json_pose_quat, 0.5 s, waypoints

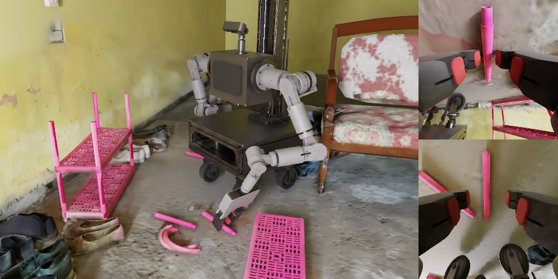R -226 -513 96, -1 1 -100, -94 34 2, 106. L 312 280 21, 4 -50 -86, 100 3 3, 43. Camera 1239 1547 1042, -52 -78 -34, -83 56 0
{"right": {"position": [-0.226, -0.513, 0.096], "rotation": [0.003, 0.573, -0.820, -0.007], "gripper": 0.106}, "left": {"position": [0.312, 0.280, 0.021], "rotation": [0.197, 0.674, 0.691, -0.172], "gripper": 0.043}}

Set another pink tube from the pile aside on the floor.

{"right": {"position": [-0.222, -0.513, 0.094], "rotation": [-0.001, 0.573, -0.820, -0.006]}, "left": {"position": [0.311, 0.280, 0.015], "rotation": [0.195, 0.673, 0.692, -0.173], "gripper": 0.000}}
